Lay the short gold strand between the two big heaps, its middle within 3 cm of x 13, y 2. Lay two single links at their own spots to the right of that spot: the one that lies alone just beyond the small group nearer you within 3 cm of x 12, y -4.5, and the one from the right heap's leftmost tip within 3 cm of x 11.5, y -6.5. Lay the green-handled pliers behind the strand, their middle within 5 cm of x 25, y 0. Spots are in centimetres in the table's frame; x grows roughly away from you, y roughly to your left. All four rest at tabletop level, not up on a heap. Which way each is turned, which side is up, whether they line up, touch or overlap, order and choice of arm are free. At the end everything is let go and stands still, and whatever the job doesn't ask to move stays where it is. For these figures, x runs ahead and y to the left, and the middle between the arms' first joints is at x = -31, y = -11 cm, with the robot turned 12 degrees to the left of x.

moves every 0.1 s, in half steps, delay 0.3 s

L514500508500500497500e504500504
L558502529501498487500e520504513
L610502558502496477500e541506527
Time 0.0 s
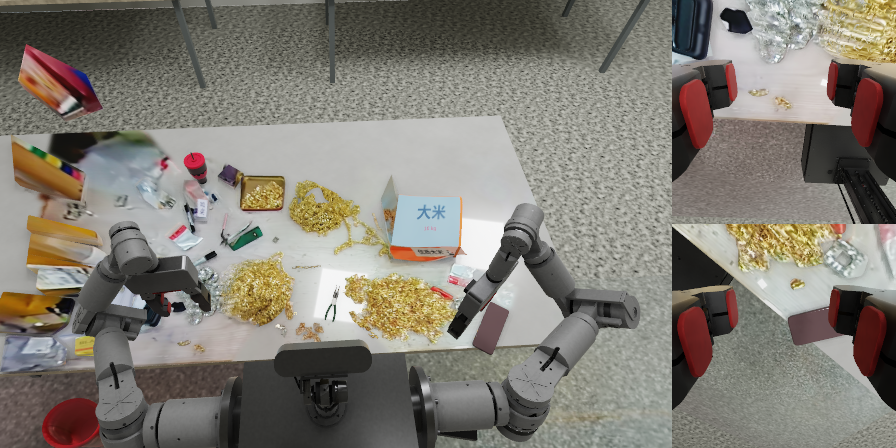C555 R603803375502600499572499570106e650734356 L382801383500600502600500508106e348738349

L651498581503496470500e557506536
L680492597504494466500e571504541
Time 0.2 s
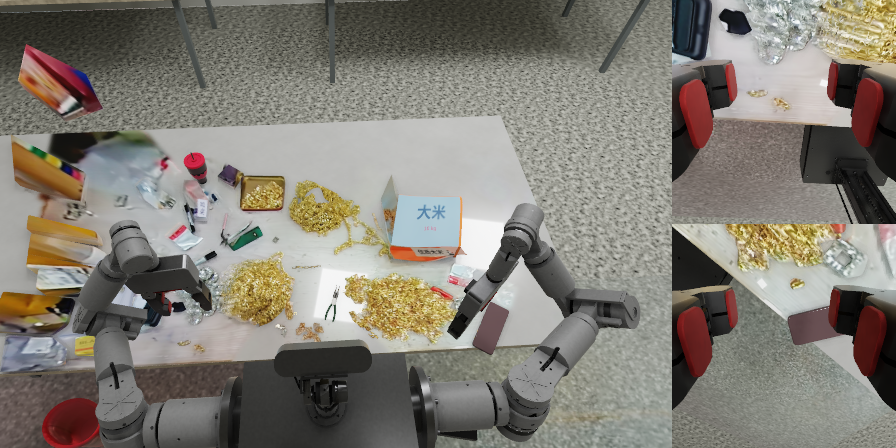C555 R603803375502600499572499570106e650734356 L385801385502600502600498510106e349738350

L695488604504492463500e582502540
L695484604504492466500e588500537
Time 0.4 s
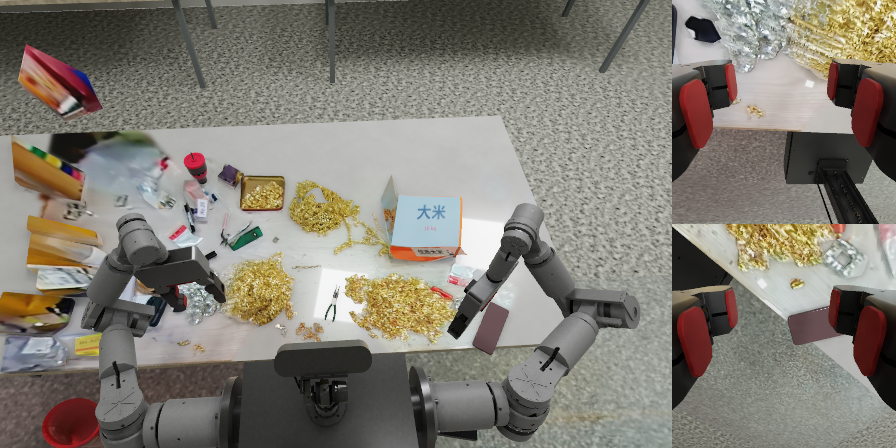C555 R603803375502600499572499570106e650734356 L397801392511599503599489512106e354739353

L688482600504492469500e591494534
L666484585505492474500e583492525
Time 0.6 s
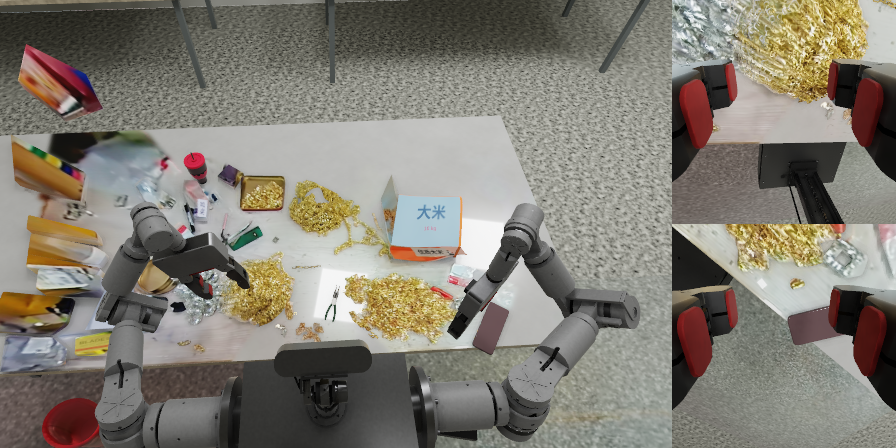C555 R603803375502600499572499570106e650734356 L417800403523597505596476515106e362739358

L643488569505494480500e574492520
L607492546504498487500e559492513
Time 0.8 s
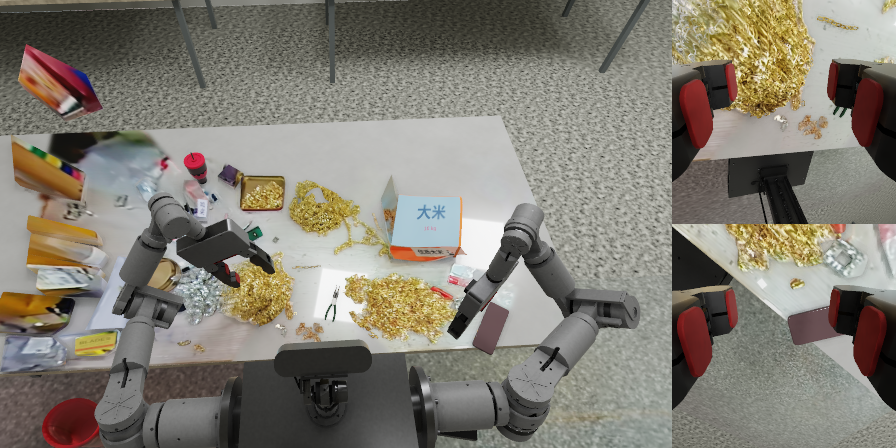C555 R603803375502600499572499570106e650734356 L437799414535594507592465518106e371739362

L566492526502500491500e537494507
L529494507e514498502
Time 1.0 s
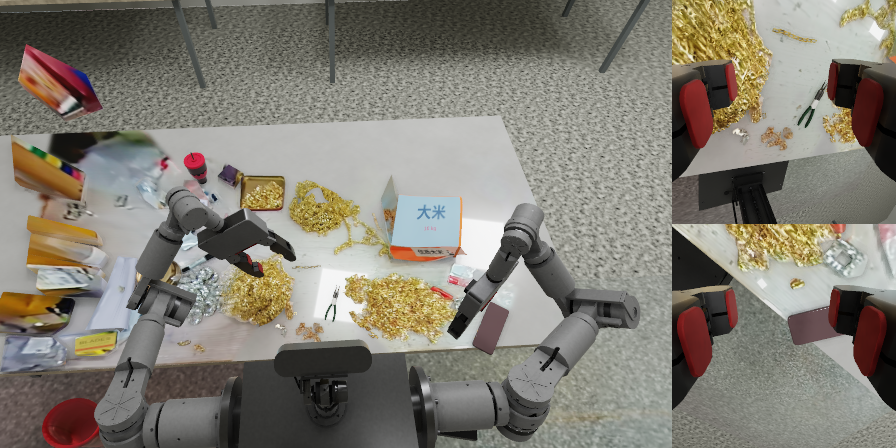C555 R603803375502600499572499570106e650734356 L453798423542590510588457521106e379738364

L508498500
L506498497
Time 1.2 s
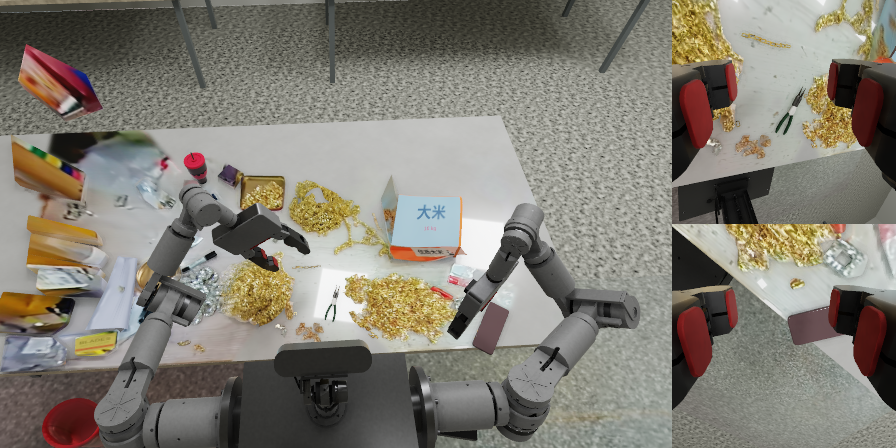C555 R603803375502600499572499570106e650734356 L462797427545588512586453521106e385737365

L506498497
L506498497
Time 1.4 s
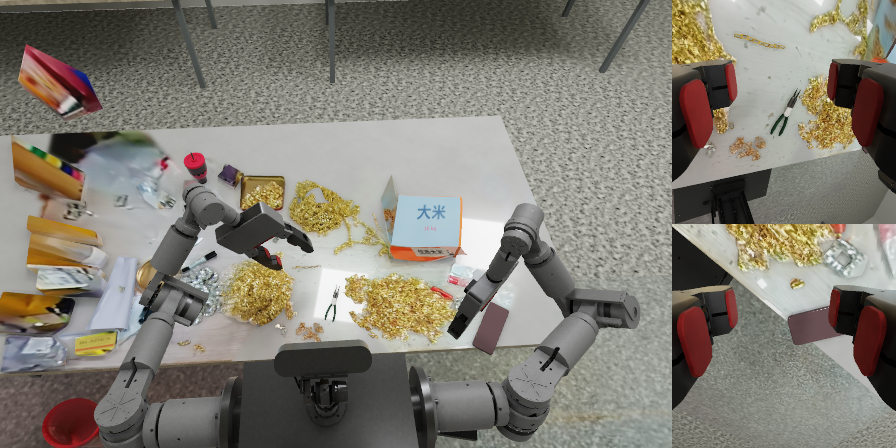C555 R603803375502600499572499570106e650734356 L464797428546588512586453521106e386737365

L506498497
L504498498
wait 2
L513514507500500497500e501510499
L541550524502498489500e504538493
L565588541503496481500e506570484
L573612545503496479500e509582478
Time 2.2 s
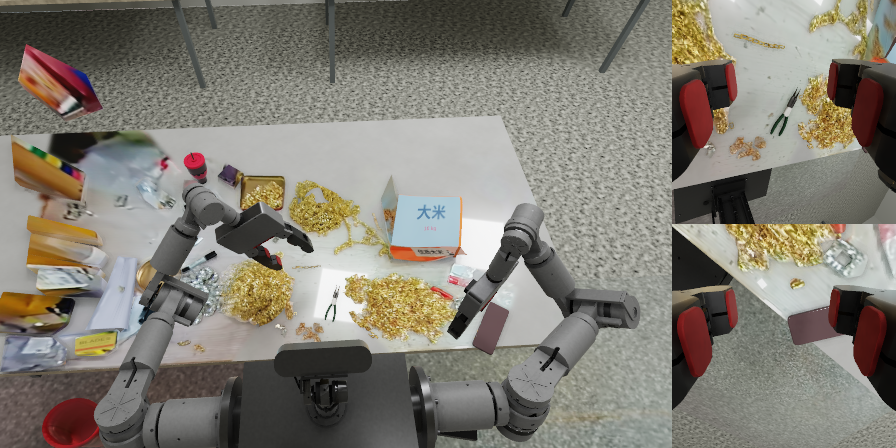C555 R603803375502600499572499570106e650734356 L465797429546588512585452521106e386738365

L563600541506496481500e506574476
L539572522504496487500e503552481
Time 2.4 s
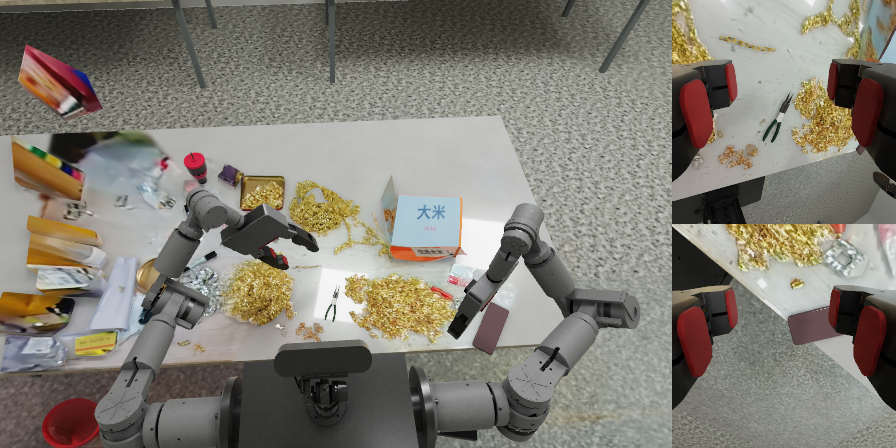C555 R603803375502600499572499570106e650734356 L468800431550586513583449521106e386740365

L513530509e500522492
L501506501
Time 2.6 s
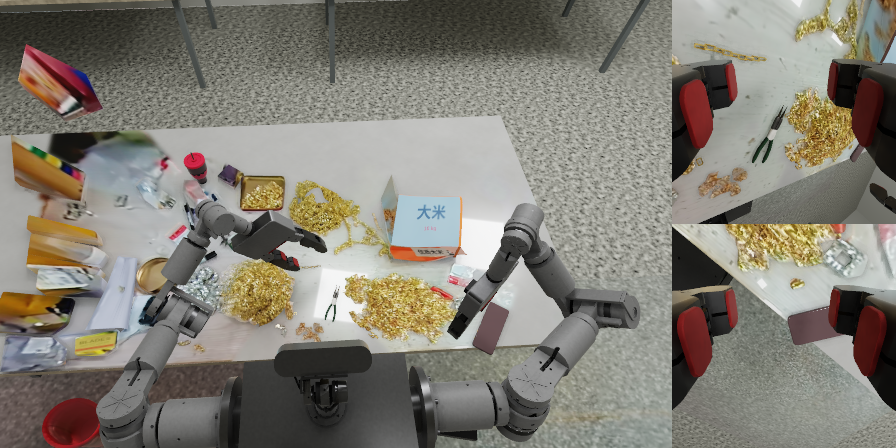C555 R603803375502600499572499570106e650734356 L477815437557581516578441521106e387750362

hold
hold
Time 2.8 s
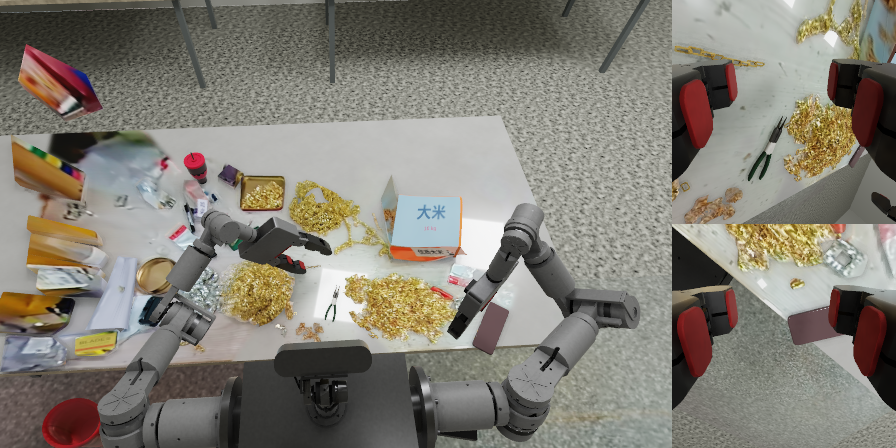C555 R603803375502600499572499570106e650734356 L480822438560579517576438521106e388755360

hold
L507506510
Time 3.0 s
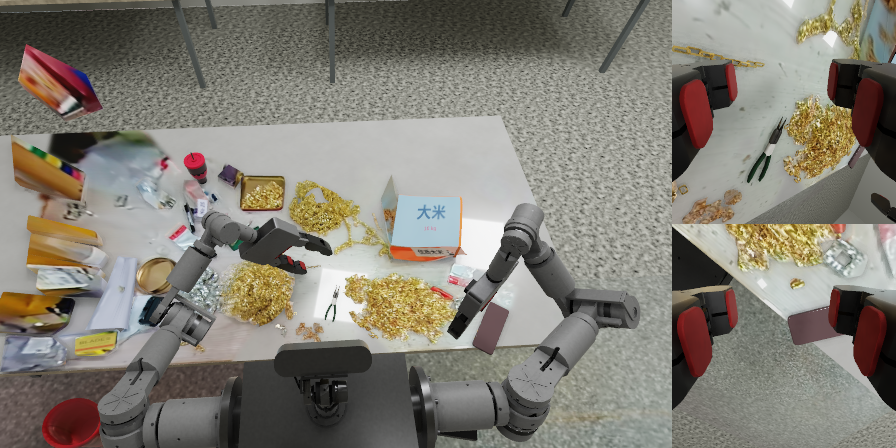C555 R603803375502600499572499570106e650734356 L481822438560578517575438521106e388755360

L513512518
L516512521
L512508516
L512510514501498501500
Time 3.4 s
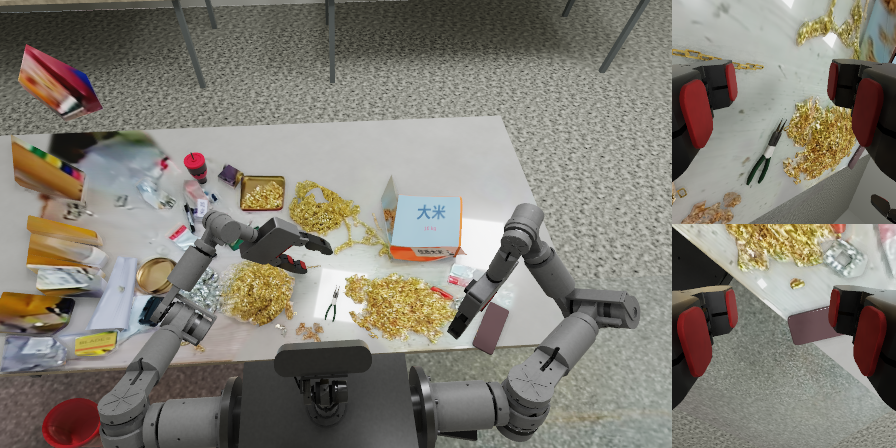C555 R603803375502600499572499570106e650734356 L481823439560578517575438522106e389755361

L511514515
L506514508
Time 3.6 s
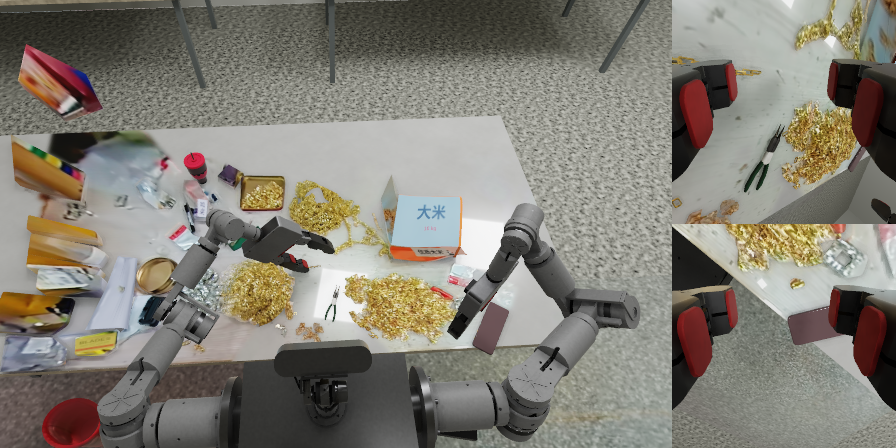C555 R603803375502600499572499570106e650734356 L483824441560578517575438521106e390753361

L501508501
L491512498
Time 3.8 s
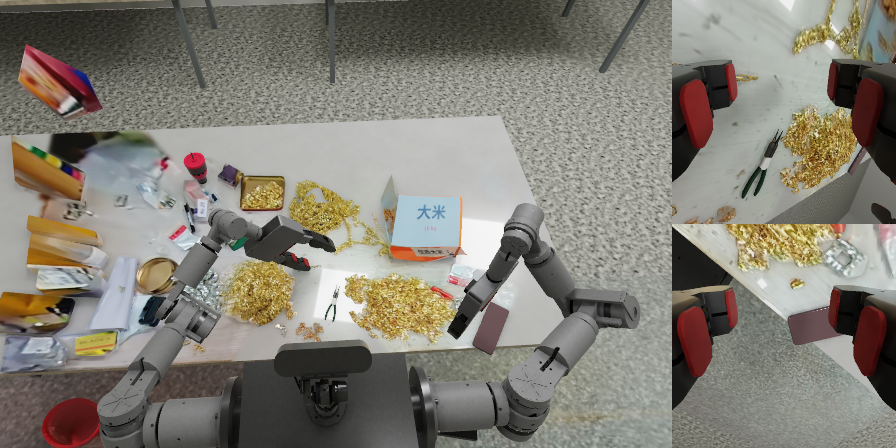C555 R603803375502600499572499570106e650734356 L484825443560578518575438522106e392753362

L486516495e483502498
L497512486500504500500e487502499
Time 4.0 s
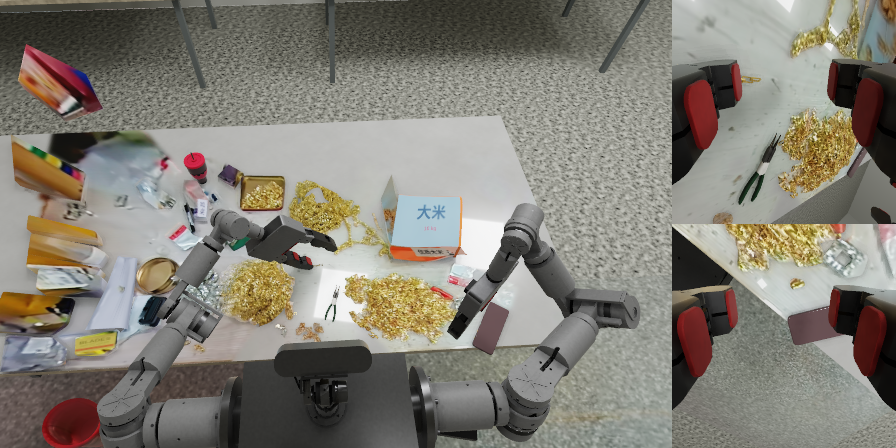C555 R603803375502600499572499570106e650734356 L485825444560578518575437522106e393752362

L509506478
L515504475499506501500
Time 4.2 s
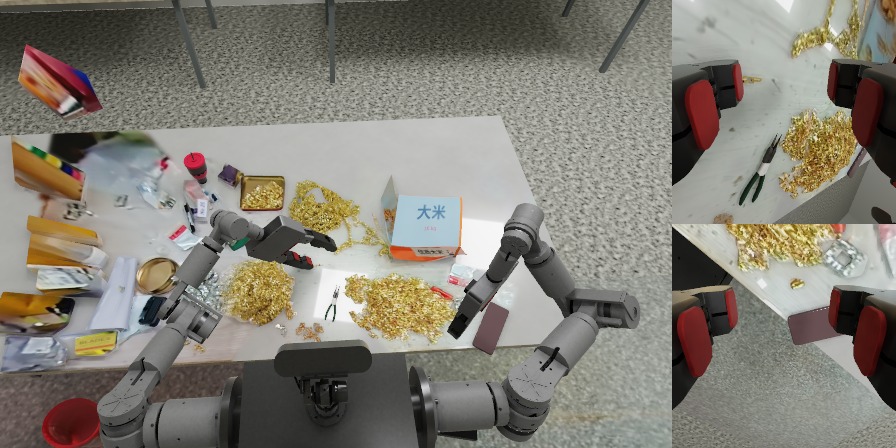C555 R603803375502600499572499570106e650734356 L485826444560578519575437521105e392753362

L514504472499506501500e503500500
L515502475499506501505
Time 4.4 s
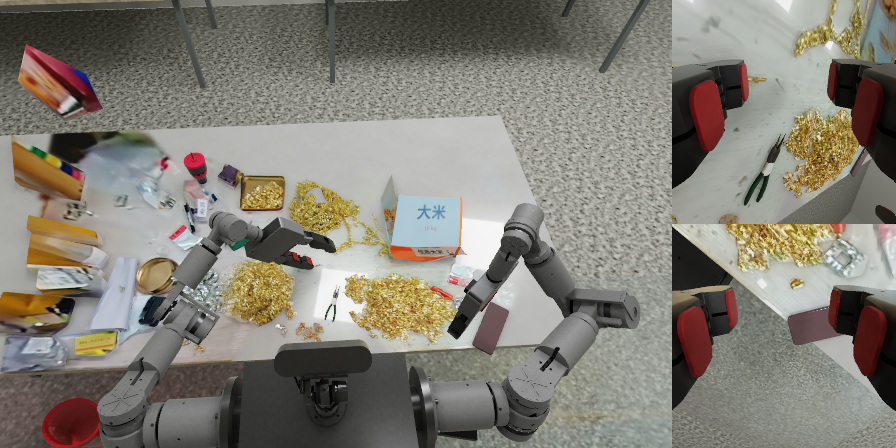C555 R603803375502600499572499570106e650734356 L485827443560578518575437519102e391753361

L513504474497506500500
L510504480
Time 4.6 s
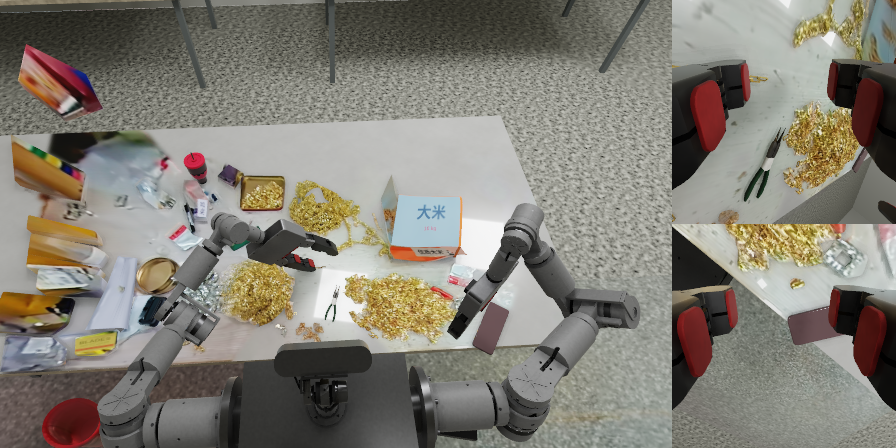C555 R603803375502600499572499570106e650734356 L486827440561578517576437518101e391754361

L508504477500504500500
L506502473500506500500
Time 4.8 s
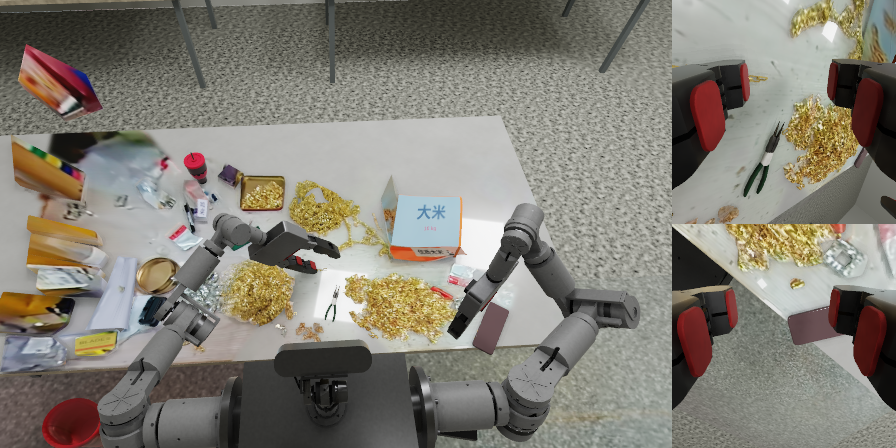C555 R603803375502600499572499570106e650734356 L488827438561578515576437516101e391754361

L506504470499506501500
L504504469499506501500
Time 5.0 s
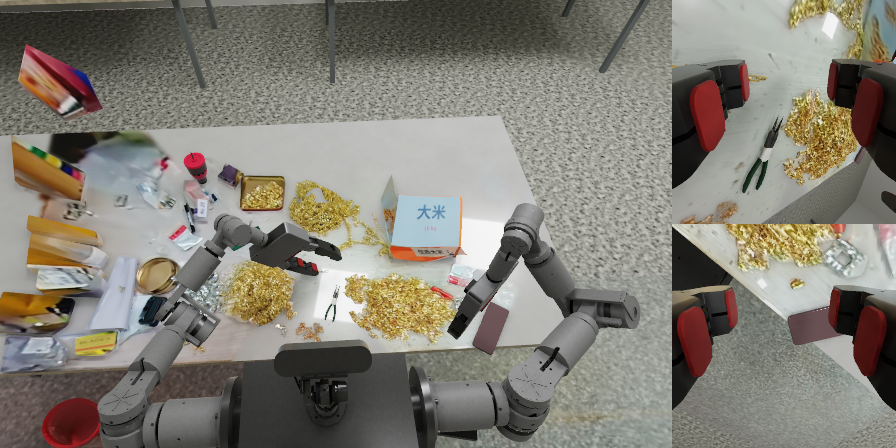C555 R603803375502600499572499570106e650734356 L489827436561578514576437515101e391755361

L504504472
L506504470499504501500
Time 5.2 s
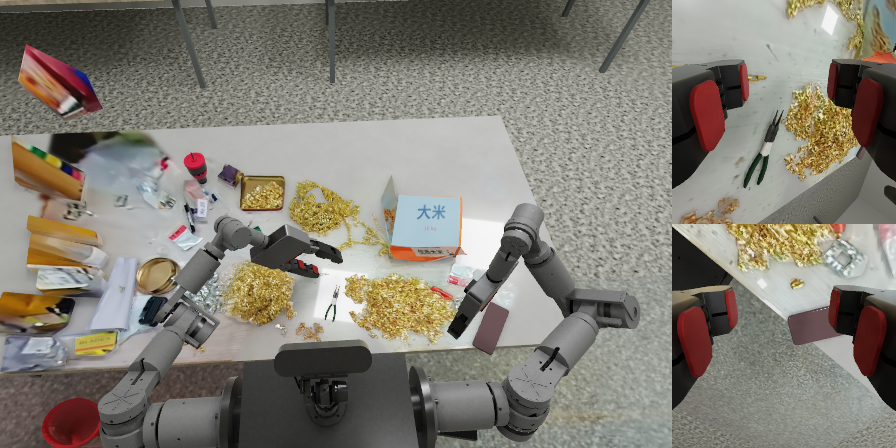C555 R603803375502600499572499570106e650734356 L490827433562578513577437513101e390756360

L503504476499504501500
L500504476497504500500
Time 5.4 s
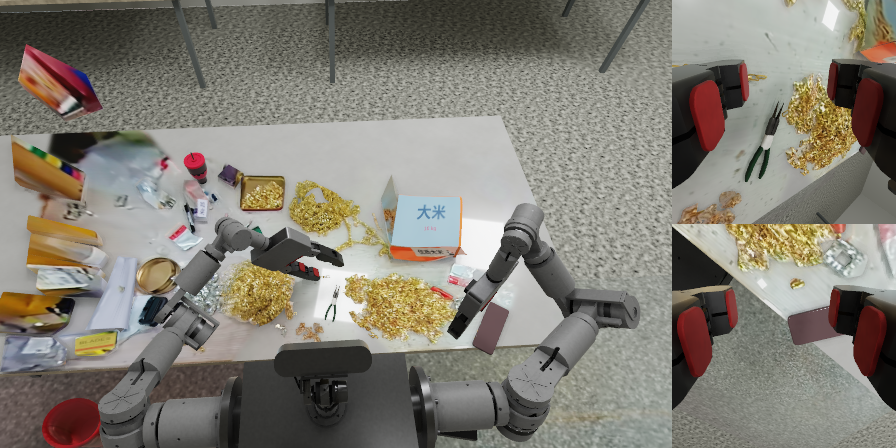C555 R603803375502600499572499570106e650734356 L491827430562578512577437511102e390757360

L499504472499506499500
L497504470
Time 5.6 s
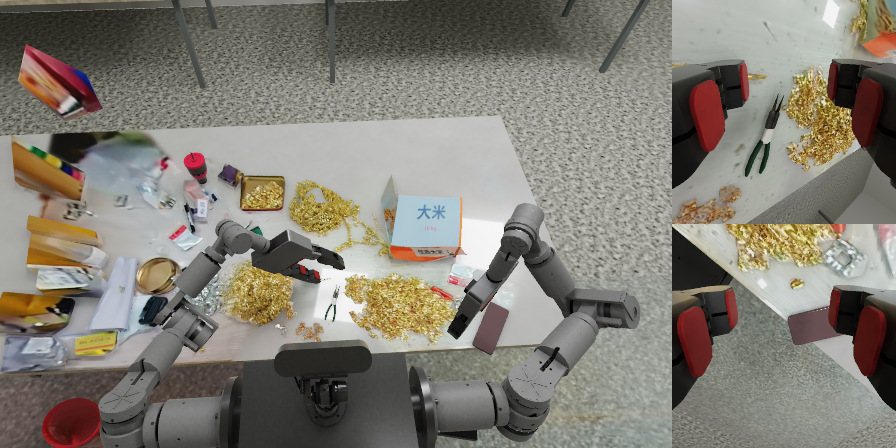C555 R603803375502600499572499570106e650734356 L492827428562578511577437510101e390758359

L496504469499504501500
L496504469499506501500
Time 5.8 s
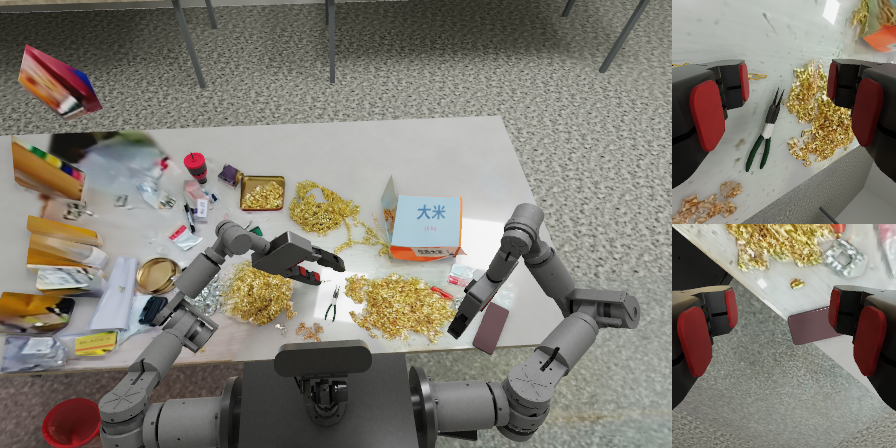C555 R603803375502600499572499570106e650734356 L492827425562578509577437509101e389759359

L499504469
L498504476499504501500
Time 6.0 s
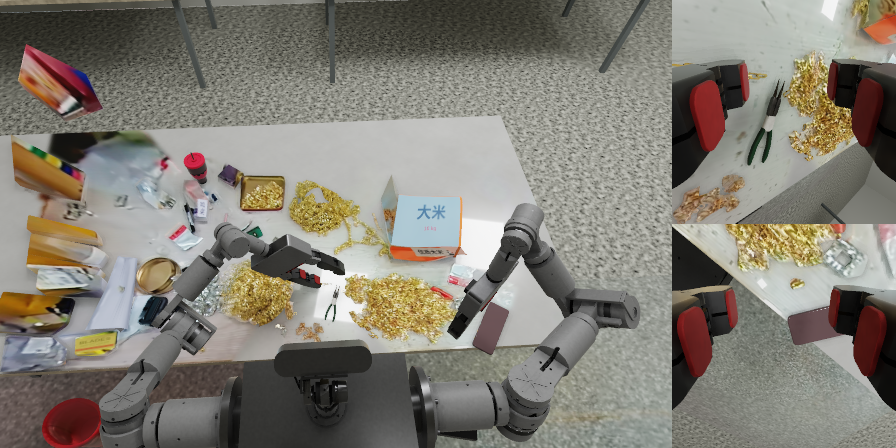C555 R603803375502600499572499570106e650734356 L492827422563578508577437507101e388760358

L495504476
L493504472499504501505
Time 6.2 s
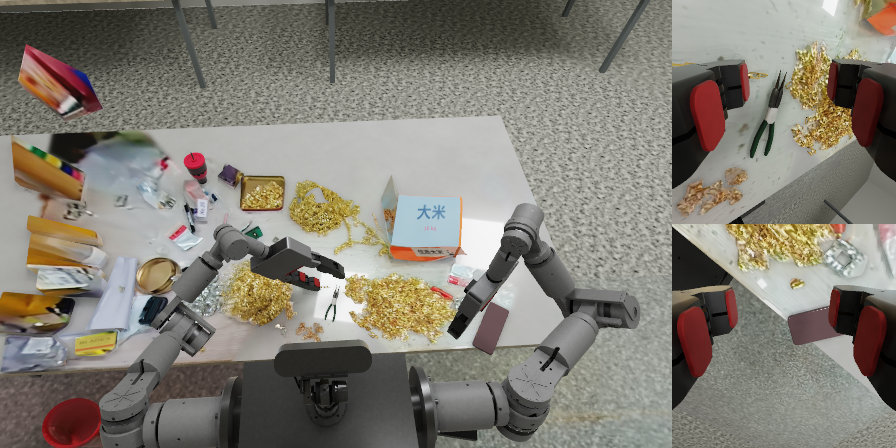C555 R603803375502600499572499570106e650734356 L492827419563578507578437506101e387761357

L493504472
L493504472500504500500
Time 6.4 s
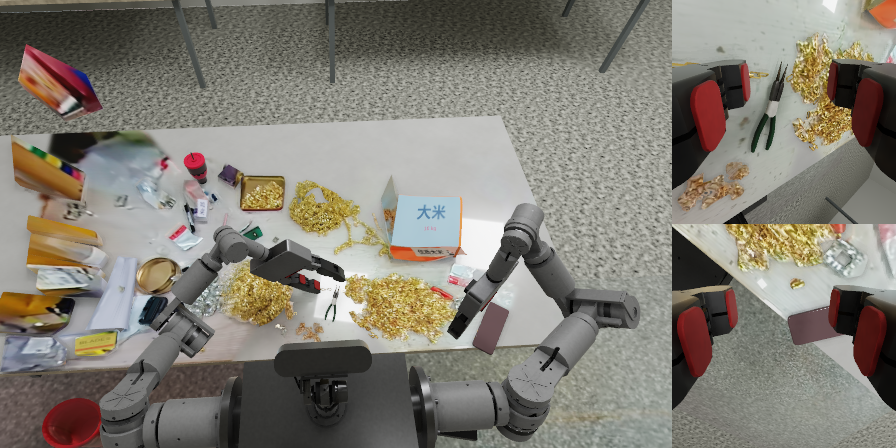C555 R603803375502600499572499570106e650734356 L492827417562578506578437505100e386762357

L493504475
L493504478499504501500
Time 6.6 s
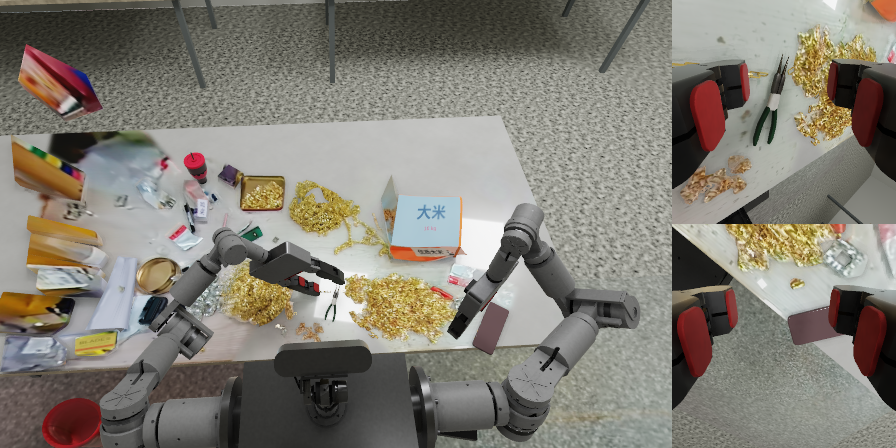C555 R603803375502600499572499570106e650734356 L492827415562578505578437504101e385763356

L495504479e490498499
L495504482499502501505
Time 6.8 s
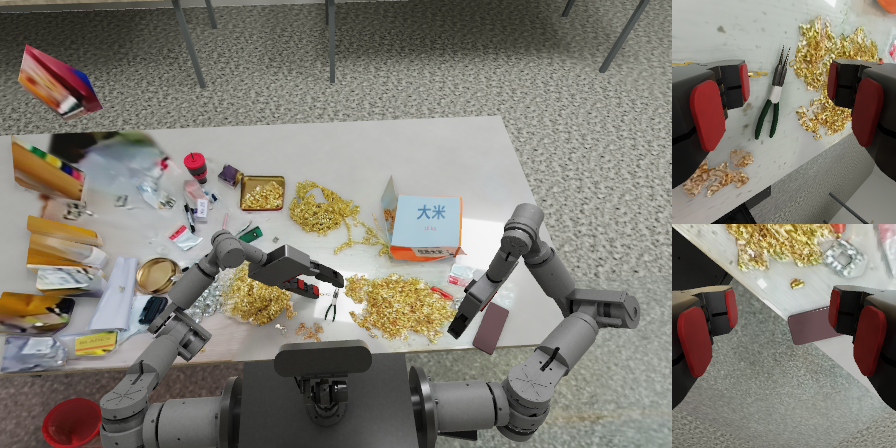C555 R603803375502600499572499570106e650734356 L491827411563578504578437502101e384764355

L502496491499502501505
L511490497497500500505
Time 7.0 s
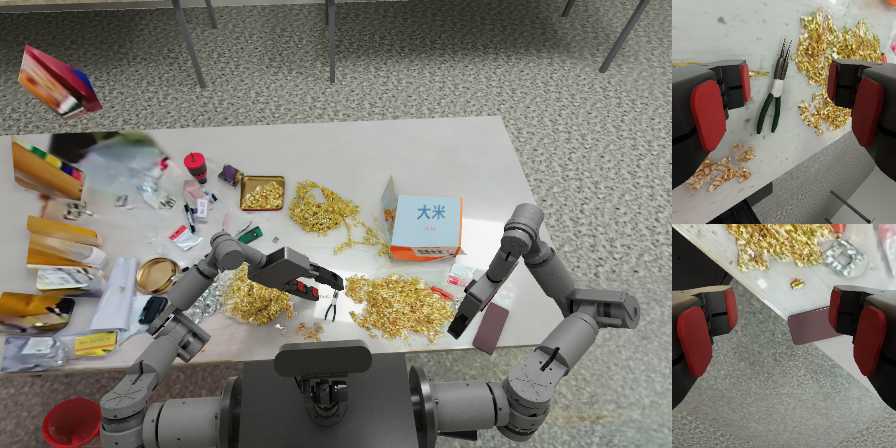C555 R603803375502600499572499570106e650734356 L491827409562578503578437501100e383765355

L507480498499500499505
L501474499
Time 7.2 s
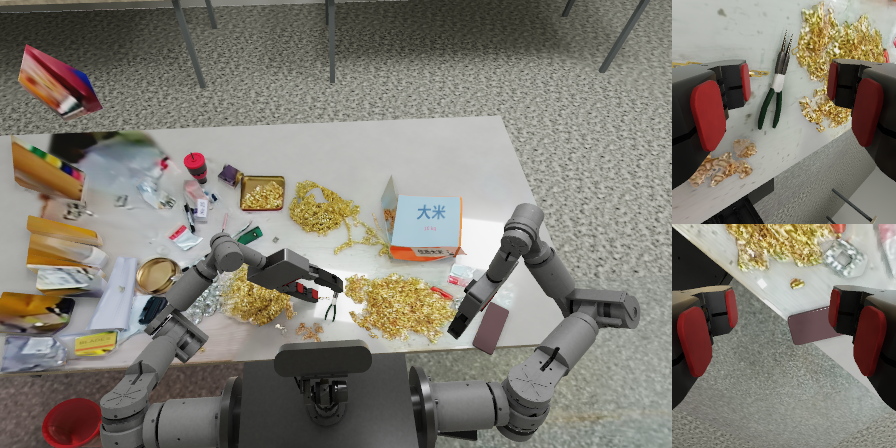C555 R603803375502600499572499570106e650734356 L491827408562578503578438501100e382764355

L500472500
L500480500
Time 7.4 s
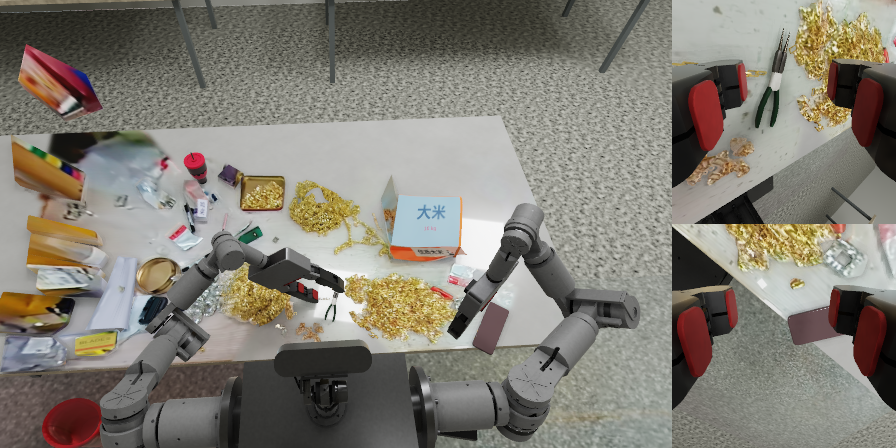C555 R603803375502600499572499570106e650734356 L491826407562578502578438501104e383764356

L500492500
hold
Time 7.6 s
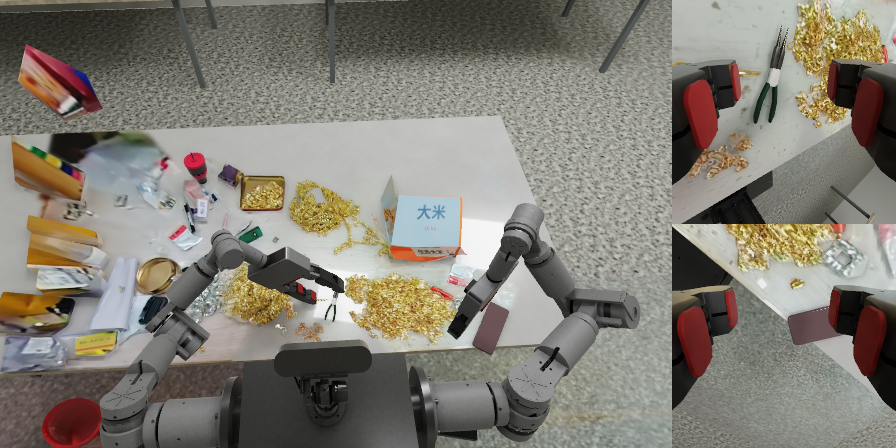C555 R603803375502600499572499570106e650734356 L491824407562579501579438502106e383763356

hold
hold
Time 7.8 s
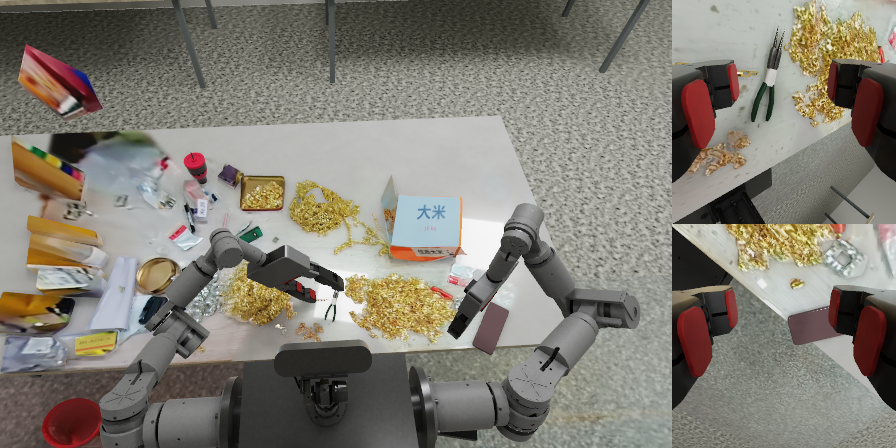C555 R603803375502600499572499570106e650734356 L491823407562579501579438502106e383762357

L525500479500504500500e523508499
L567500439500514500500e561522496
L576498429500518500500e571522494
L539498463500510500500e538510497
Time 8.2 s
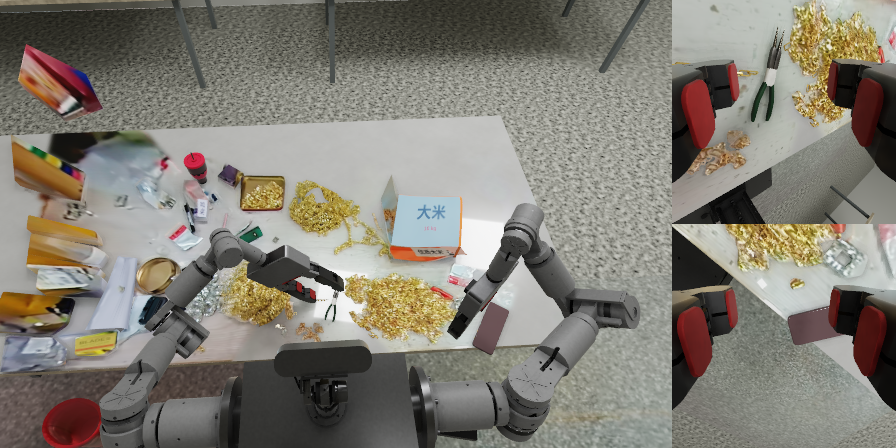C555 R603803375502600499572499570106e650734356 L492822407562579501579438501106e384762356

L508500494
hold
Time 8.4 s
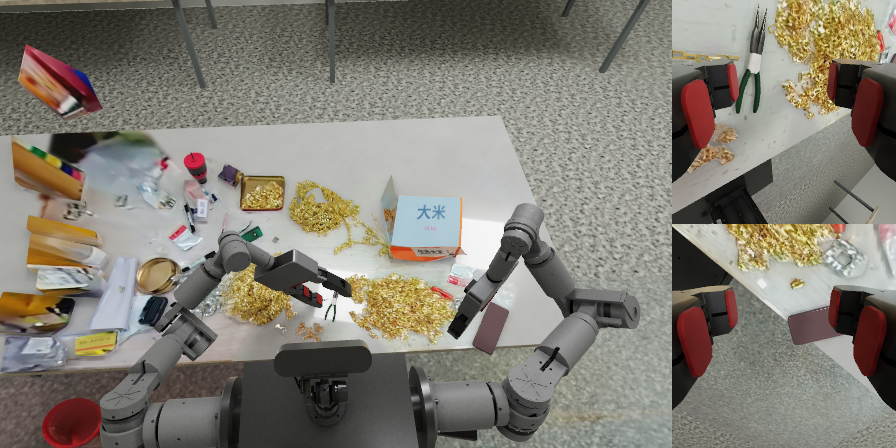C555 R603803375502600499572499570106e650734356 L497822402562579499579438498106e389764356

hold
hold
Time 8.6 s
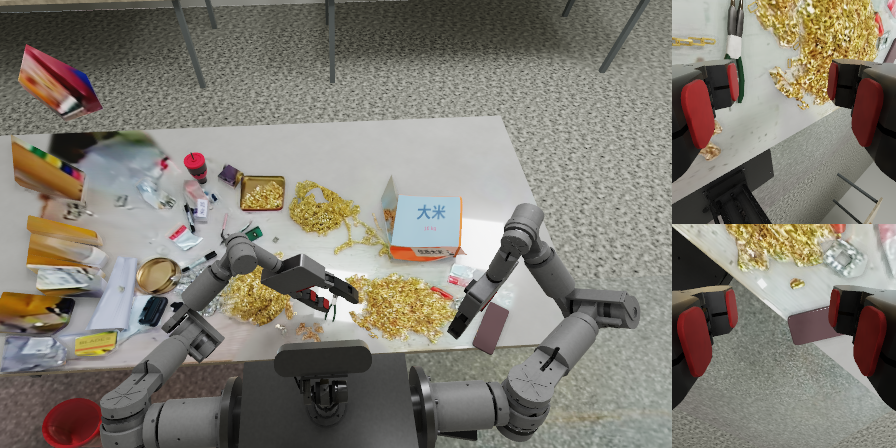C555 R603803375502600499572499570106e650734356 L503821397562578496578438494106e393765356

L511504494
L519508488
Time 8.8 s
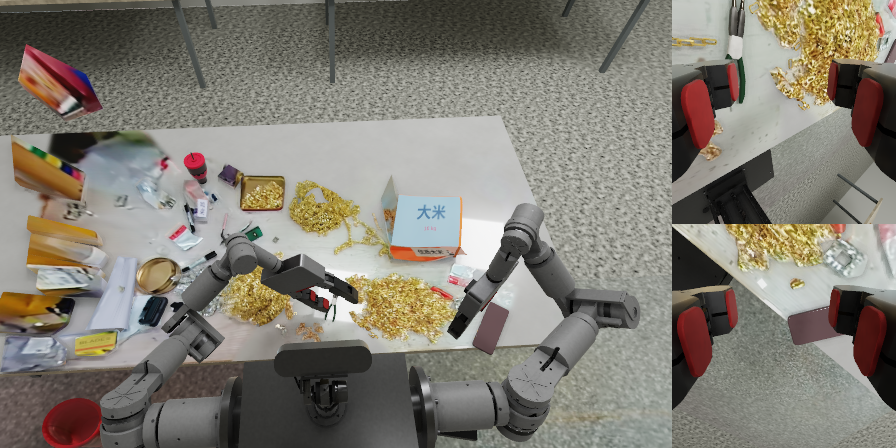C555 R603803375502600499572499570106e650734356 L503822397562578496578438494106e393765356

L521510486
L523510486
L519514488
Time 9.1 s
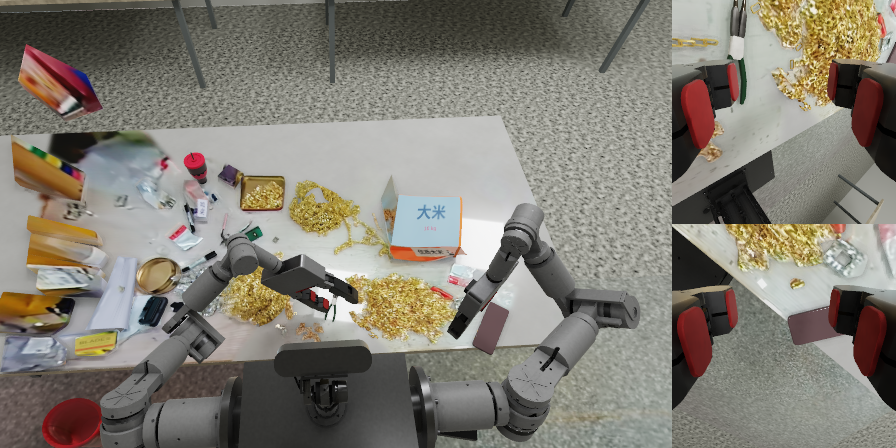C555 R603803375502600499572499570106e650734356 L503823396561579496579438494106e394766356

L515518489e494500500
L507522495e487498502
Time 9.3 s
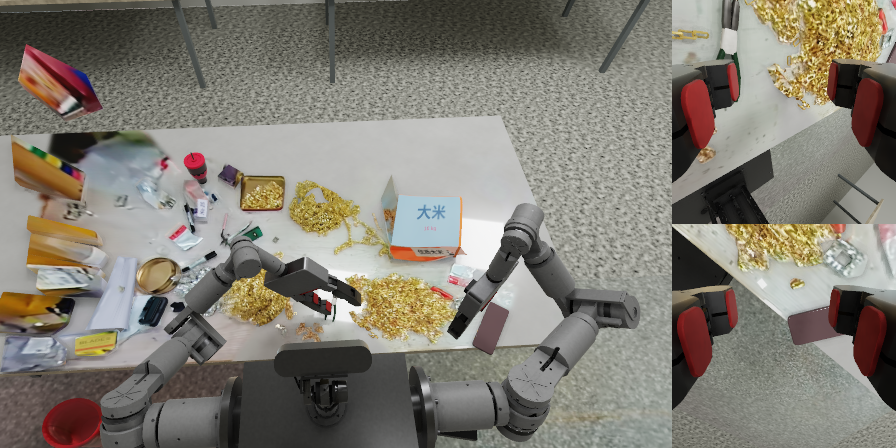C555 R603803375502600499572499570106e650734356 L505823395562579496579438494106e395766355

L501524499
L500512506
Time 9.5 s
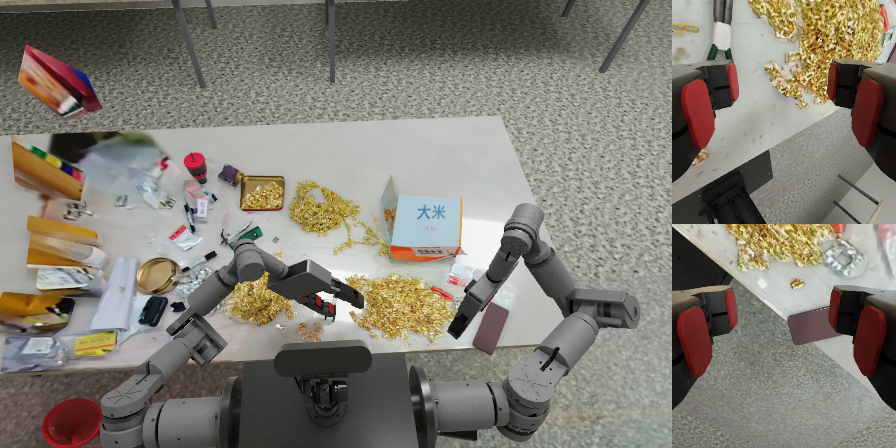C555 R603803375502600499572499570106e650734356 L508825393562578496578438494106e396767355

L502504510
L499502518499490501500
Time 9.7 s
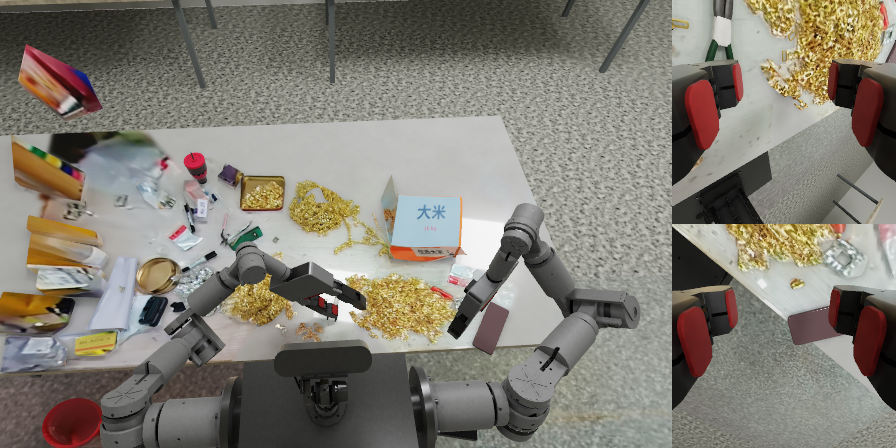C555 R603803375502600499572499570106e650734356 L510826393562578496578437494105e395767355

L498502526499480501500
L497504530500476500500
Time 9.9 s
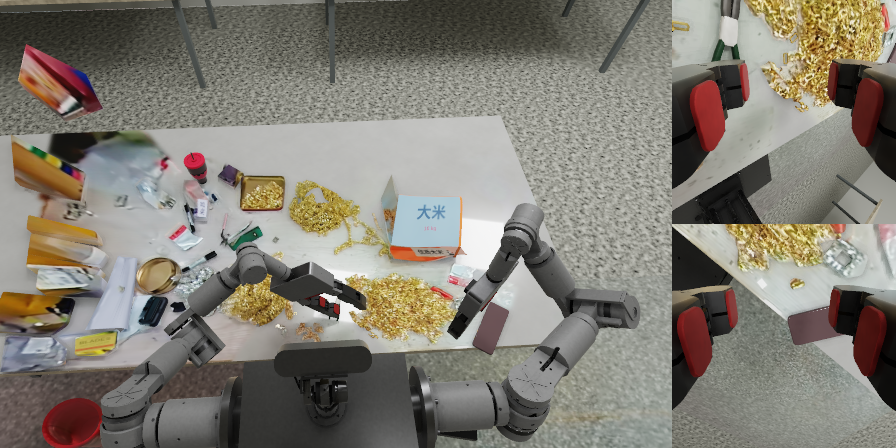C555 R603803375502600499572499570106e650734356 L510827394563578496578437495101e395767355

L498504517501486501500e490506496
L496504516501488501500e491504498
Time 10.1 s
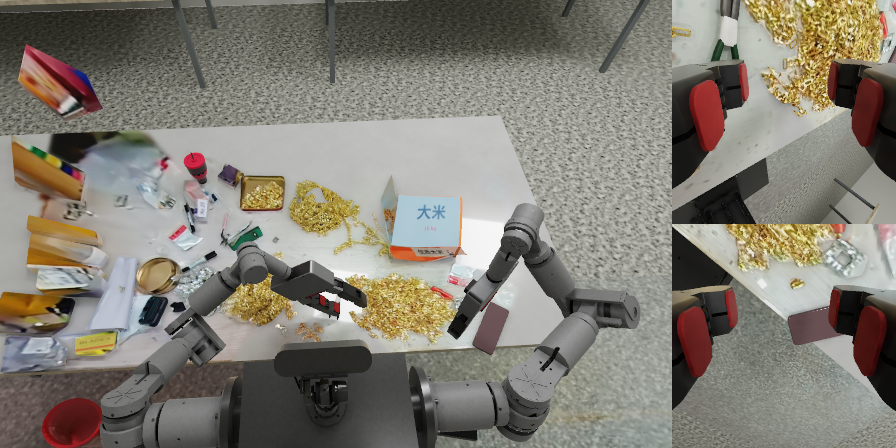C555 R603803375502600499572499570106e650734356 L510827396562578499578438499102e395768354

L497502524500482500500
L497502530500478500500
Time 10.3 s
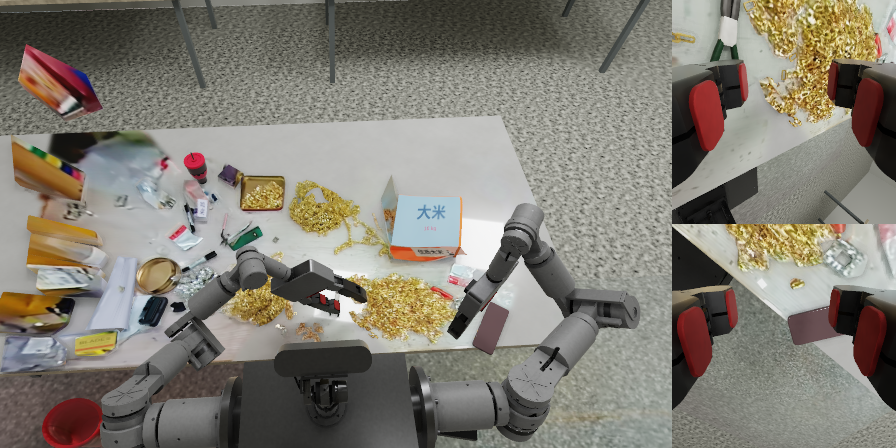C555 R603803375502600499572499570106e650734356 L510827398563578504578437505102e394769353

L497502519501486501500
L497504519501486501500
